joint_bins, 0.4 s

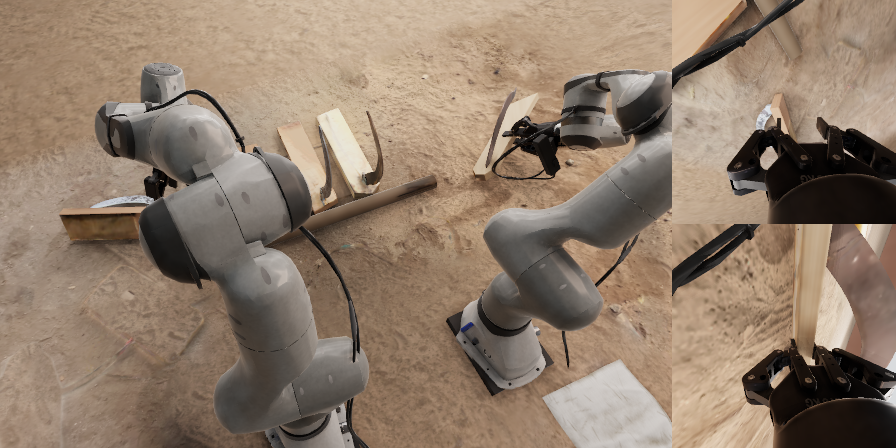R joints -86 40 36 -119 57 146 -48, 471 -640 49, 70 32 -64, 54 35 77, 25. L joints -7 15 12 -112 17 123 -53, 584 360 207, -7 30 -95, -74 62 26, 65. Camera -182 255 1132, 47 -22 -86, -42 -91 0

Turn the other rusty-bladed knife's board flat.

116 138 128 133 129 111 117 125 148 207 134 223 104 92 125 188
